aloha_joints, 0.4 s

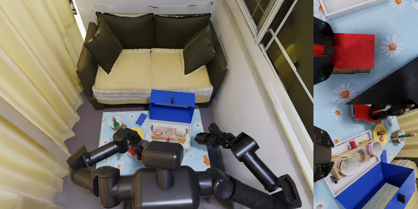R joints 52 -63 -47 -144 -50 44 33, 331 -246 248, 41 59 -70, 82 -57 -1, 0. L joints -40 51 -68 -118 -20 29 -77, 318 126 70, -14 -22 -97, -85 52 0, 18. Camera -143 45 1392, 54 -3 -84, -5 -100 1
[-0.705, 0.883, -1.192, -2.056, -0.348, 0.502, -1.338, 0.22, 0.900, -1.105, -0.821, -2.507, -0.869, 0.764, 0.569, 0.00]

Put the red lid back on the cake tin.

[-0.677, 0.917, -1.194, -2.086, -0.351, 0.506, -1.315, 0.03, 0.900, -1.105, -0.821, -2.507, -0.869, 0.764, 0.569, 0.00]
